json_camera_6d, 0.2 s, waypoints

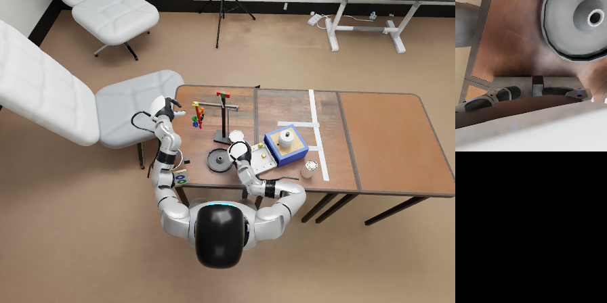R 68 46 1124, 20 40 90, -39 -80 45, 26, tips -20 115 169, -21 153 173, -20 111 95, -39 113 88, -57 125 83. L -195 -180 1061, 62 -8 78, -55 -76 36, 23, tips 5 117 169, 5 152 171, 13 112 98, 34 115 95, 53 125 92. Camera 1067, 0 -49 -87
{"right": {"position": [0.068, 0.046, 1.124], "rotation": [-0.898, 0.440, 0.004, -0.392, -0.805, 0.445], "gripper": 0.026, "thumb": [-0.020, 0.115, 0.169], "index": [-0.021, 0.153, 0.173], "middle": [-0.020, 0.111, 0.095], "ring": [-0.039, 0.113, 0.088], "little": [-0.057, 0.125, 0.083]}, "left": {"position": [-0.195, -0.180, 1.061], "rotation": [-0.558, 0.650, 0.515, -0.548, -0.755, 0.359], "gripper": 0.023, "thumb": [0.005, 0.117, 0.169], "index": [0.005, 0.152, 0.171], "middle": [0.013, 0.112, 0.098], "ring": [0.034, 0.115, 0.095], "little": [0.053, 0.125, 0.092]}}

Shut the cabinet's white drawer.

{"right": {"position": [0.063, 0.038, 1.120], "rotation": [-0.898, 0.441, 0.002, -0.402, -0.820, 0.408], "gripper": 0.034, "thumb": [-0.019, 0.116, 0.169], "index": [-0.021, 0.152, 0.173], "middle": [-0.020, 0.111, 0.095], "ring": [-0.039, 0.113, 0.088], "little": [-0.057, 0.125, 0.083]}, "left": {"position": [-0.195, -0.180, 1.062], "rotation": [-0.560, 0.649, 0.515, -0.547, -0.756, 0.359], "gripper": 0.026, "thumb": [0.005, 0.117, 0.169], "index": [0.005, 0.152, 0.171], "middle": [0.013, 0.112, 0.098], "ring": [0.034, 0.115, 0.095], "little": [0.053, 0.125, 0.092]}}
